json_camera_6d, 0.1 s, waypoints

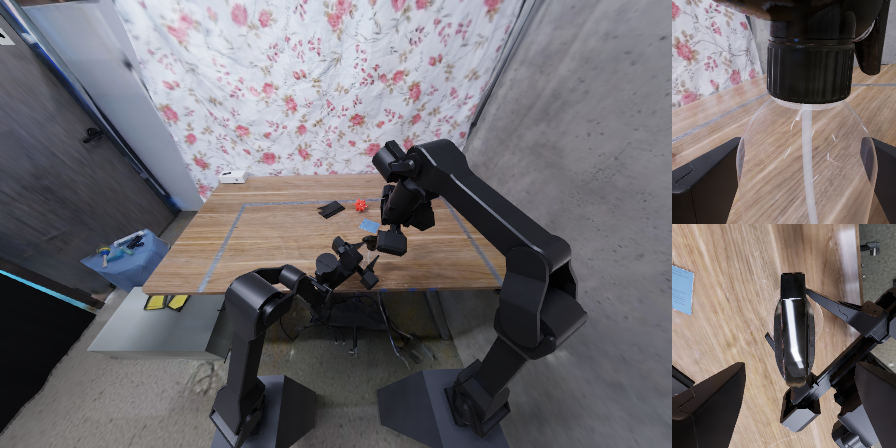R 130 20 513, -9 52 85, -20 83 -53, 55. L 111 89 628, 77 -46 44, 63 67 -39, 55. Camera 621, -2 -70 -72
{"right": {"position": [0.130, 0.020, 0.513], "rotation": [0.975, 0.221, -0.033, -0.205, 0.826, -0.525], "gripper": 0.055}, "left": {"position": [0.111, 0.089, 0.628], "rotation": [0.114, -0.581, -0.806, 0.628, 0.671, -0.395], "gripper": 0.055}}

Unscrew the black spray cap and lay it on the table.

{"right": {"position": [0.130, 0.020, 0.513], "rotation": [0.974, 0.222, -0.034, -0.206, 0.825, -0.526], "gripper": 0.056}, "left": {"position": [0.115, 0.090, 0.626], "rotation": [0.109, -0.570, -0.814, 0.619, 0.680, -0.393], "gripper": 0.015}}
